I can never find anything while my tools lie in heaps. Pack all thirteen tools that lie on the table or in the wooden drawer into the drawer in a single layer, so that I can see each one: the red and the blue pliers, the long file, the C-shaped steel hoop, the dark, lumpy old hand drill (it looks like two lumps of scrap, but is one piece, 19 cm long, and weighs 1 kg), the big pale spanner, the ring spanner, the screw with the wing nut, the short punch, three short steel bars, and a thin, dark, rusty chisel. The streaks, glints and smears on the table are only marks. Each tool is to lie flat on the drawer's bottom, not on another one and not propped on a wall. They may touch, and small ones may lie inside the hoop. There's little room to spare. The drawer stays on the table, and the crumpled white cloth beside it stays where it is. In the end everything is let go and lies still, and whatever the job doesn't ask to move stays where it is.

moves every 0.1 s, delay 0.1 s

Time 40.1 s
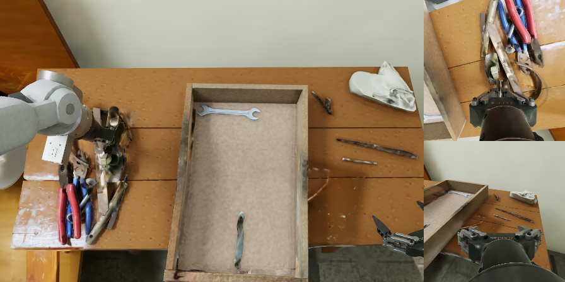C567 R600709304476557579596499530103e599670157 L442721343511597520403507522010e399586271

L546457505e527465506
L558460506502503499491e538463513
L562470505502504500491
L560479504
L563488504501502500491
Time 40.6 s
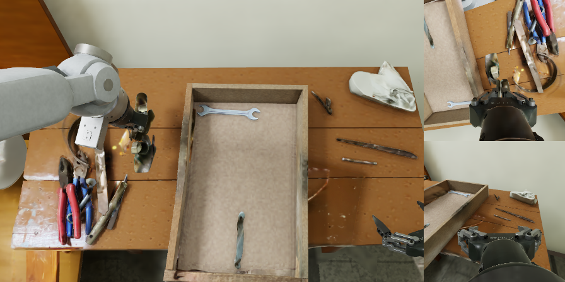C567 R600709304476557579596499530103e599670157 L465705344512597520403507524010e412573276

L564493503
L563495504501502501491
L562494506502502500491
L563494506502502500491
L563494506
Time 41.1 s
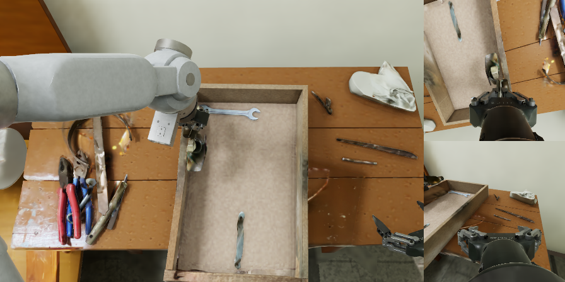C567 R600709304476557579596499530103e599670157 L496704345511598518404506526010e433571289

L564494506502502499491
L564493507502502499491e531518518
L563493507e527524519
L566493506
L563493505501501499491
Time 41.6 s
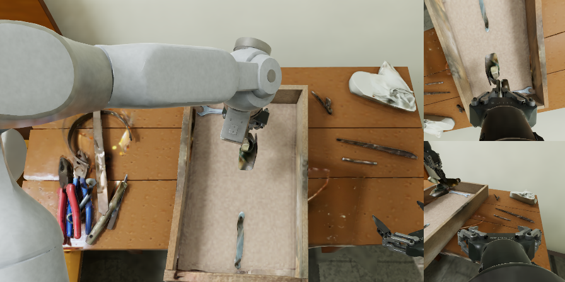C567 R600709304476557579596499530103e599670157 L525704346510598518404505528010e452577298

L557493507e529526513
L540493508502501499491e511529513
L528493507
L514493505
L507493504e498505502
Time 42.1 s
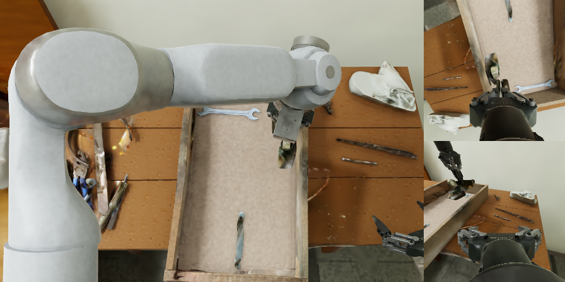C567 R600709304476557579596499530103e599670157 L545704347510598519405504530010e464587304

L503494504e496504502
L503494504
L502493505
L502493505
L502494504
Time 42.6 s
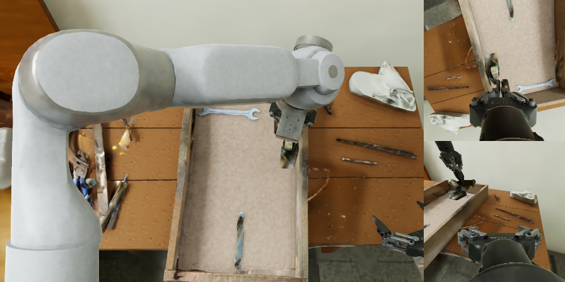C567 R600709304476557579596499530103e599670157 L546704347511598519405505530010e464588304

L501496503
L500498501
hold
hold
hold
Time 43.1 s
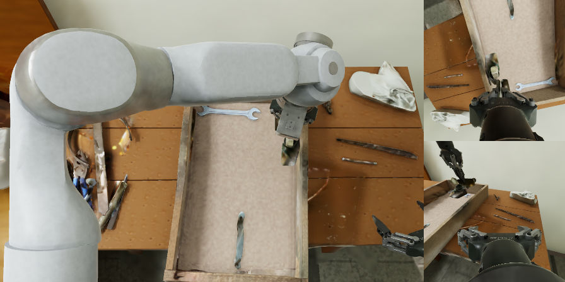C567 R600709304476557579596499530103e599670157 L546703348511597519405505530010e463588304

hold
L501501500
L502503500
L502509500e495521508
L503515499e493529510
L502524497
L502527499
L501531499e499532507
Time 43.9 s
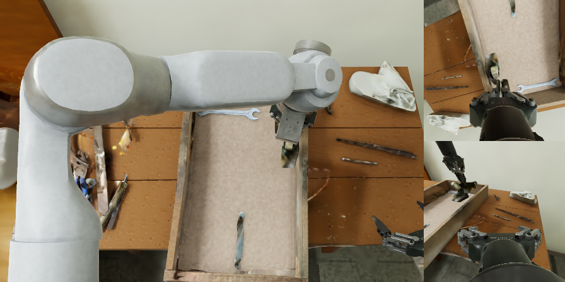C567 R600709304476557579596499530103e599670157 L547709348511597520405505530010e461597307

L500534498e498537508
L501531496
L501525498
L501519499
L501517498e499520502
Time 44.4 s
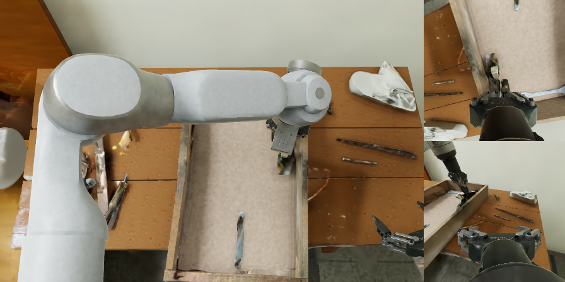C567 R600709304476557579596499530103e599670157 L547721349511597520405505530010e461608309

L502511497e498518502
L502506496
L501502498500500500514
L501501499500500500507
L500502497499500500505
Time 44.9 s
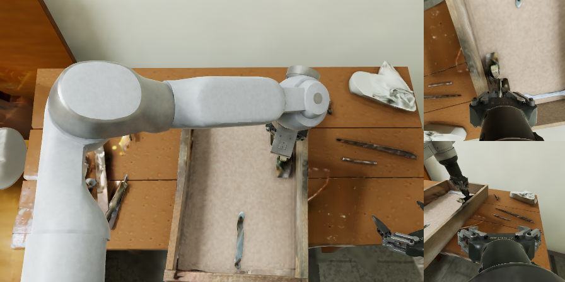C567 R600709304476557579596499530103e599670157 L548725349512597520405505530014e461613310

L498506494
L498506494
L498506495
L499504496
L500502497
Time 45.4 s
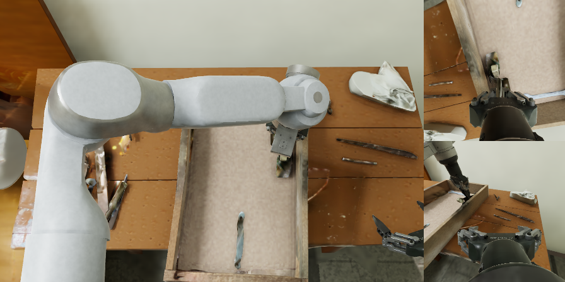C567 R600709304476557579596499530103e599670157 L547725349511597520405505530017e461613310

hold
hold
L500491499
L500482499
L494468502501499500500
L485461503500498500500
